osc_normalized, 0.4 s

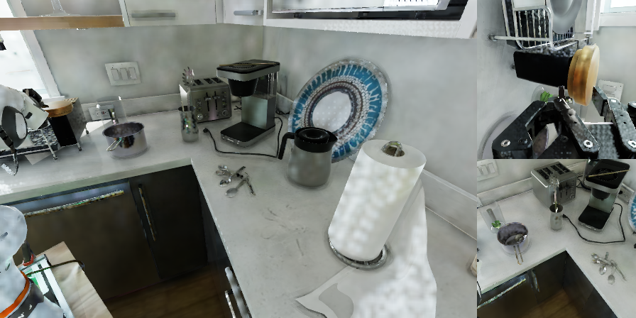R 286 529 229, 45 77 -46, 23 39 89, 41. Camera 147 -557 527, 63 57 -53, 66 -75 -1

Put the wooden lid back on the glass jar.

[0.043, 0.063, -0.015, 0.029, -0.009, -0.002, 0.05]
